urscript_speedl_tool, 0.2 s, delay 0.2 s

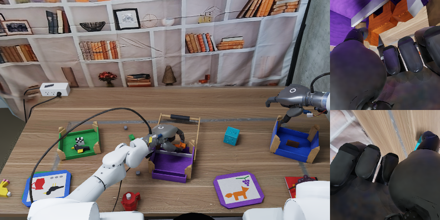R 436 760 792, 4 95 31, 45 26 -86, 71, tips -70 -124 233, -69 -209 232, -28 -136 138, -7 -141 132, 7 -152 120. L 60 909 748, 46 89 6, 12 -13 98, 15, tips -61 155 218, -62 181 219, -32 148 126, -15 158 120, 5 162 111. Camera 963, -1 68 73, 100 1 0

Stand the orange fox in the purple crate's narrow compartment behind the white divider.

speedl(in_tool([0.000, 0.000, 0.000, 0.00, 0.00, 0.00]), a=5) # right
rq_move(61) # right
set_thumb([0.000, 0.000, 0.000]) # right
set_index([0.000, 0.000, 0.000]) # right
set_middle([0.000, 0.000, 0.000]) # right
set_ring([0.000, 0.000, 0.000]) # right
set_little([0.000, 0.000, 0.000]) # right
speedl(in_tool([0.007, -0.002, 0.013, 0.00, 0.00, 0.00]), a=5) # left
rq_move(255) # left
set_thumb([0.000, 0.000, 0.000]) # left
set_index([0.000, 0.000, 0.000]) # left
set_middle([0.000, 0.000, 0.000]) # left
set_ring([0.000, 0.000, 0.000]) # left
set_little([0.000, 0.000, 0.000]) # left
